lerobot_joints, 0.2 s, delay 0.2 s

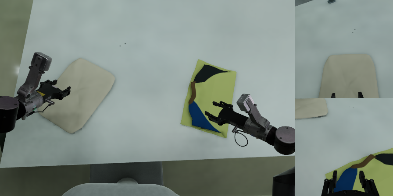R joints -38 44 40 -111 24 22 63, 342 -347 166, 58 58 -57, 72 -69 3, 48. L joints -1 50 2 -124 -51 68 1, 439 241 175, 63 -26 -73, -46 -89 -8, 51. Camera 139 -12 873, 34 -10 -94, -4 -99 9
{"right_j1.pos": -37.8, "right_j2.pos": 44.2, "right_j3.pos": 40.0, "right_j4.pos": -111.5, "right_j5.pos": 23.7, "right_j6.pos": 21.9, "right_j7.pos": 63.1, "right_grip.pos": 68, "left_j1.pos": -0.9, "left_j2.pos": 50.0, "left_j3.pos": 2.1, "left_j4.pos": -124.0, "left_j5.pos": -50.9, "left_j6.pos": 67.7, "left_j7.pos": 0.6, "left_grip.pos": 73}

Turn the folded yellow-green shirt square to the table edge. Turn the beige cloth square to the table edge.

{"right_j1.pos": -34.0, "right_j2.pos": 55.7, "right_j3.pos": 22.9, "right_j4.pos": -109.9, "right_j5.pos": 18.1, "right_j6.pos": 19.0, "right_j7.pos": 59.8, "right_grip.pos": 56, "left_j1.pos": -25.4, "left_j2.pos": 36.1, "left_j3.pos": 36.5, "left_j4.pos": -109.6, "left_j5.pos": -61.2, "left_j6.pos": 68.1, "left_j7.pos": 28.4, "left_grip.pos": 61}
